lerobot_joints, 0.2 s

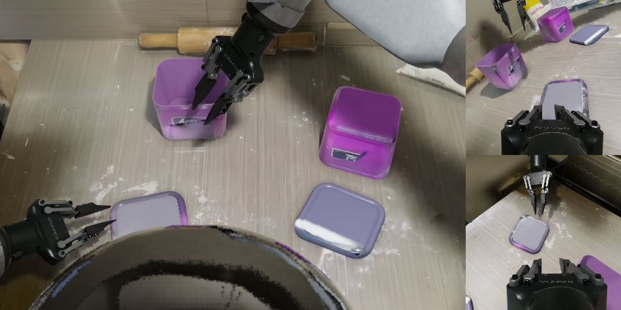R joints -144 -78 101 52 55 8 -81, 543 57 151, -27 53 -80, 80 59 12, 31. L joints 133 -12 -72 -124 -38 5 23, 419 201 56, 56 -65 -51, -82 -43 -37, 21. Camera -24 -19 845, 58 3 -82, 2 -100 -2
{"right_j1.pos": -143.7, "right_j2.pos": -78.0, "right_j3.pos": 100.6, "right_j4.pos": 51.9, "right_j5.pos": 54.6, "right_j6.pos": 8.2, "right_j7.pos": -80.9, "right_grip.pos": 30, "left_j1.pos": 132.8, "left_j2.pos": -11.6, "left_j3.pos": -71.9, "left_j4.pos": -124.1, "left_j5.pos": -37.9, "left_j6.pos": 5.1, "left_j7.pos": 22.9, "left_grip.pos": 21}

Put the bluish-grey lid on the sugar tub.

{"right_j1.pos": -144.9, "right_j2.pos": -73.1, "right_j3.pos": 98.6, "right_j4.pos": 60.0, "right_j5.pos": 56.8, "right_j6.pos": 5.4, "right_j7.pos": -74.8, "right_grip.pos": 31, "left_j1.pos": 131.8, "left_j2.pos": -10.3, "left_j3.pos": -74.0, "left_j4.pos": -122.9, "left_j5.pos": -42.2, "left_j6.pos": 10.3, "left_j7.pos": 26.8, "left_grip.pos": 16}
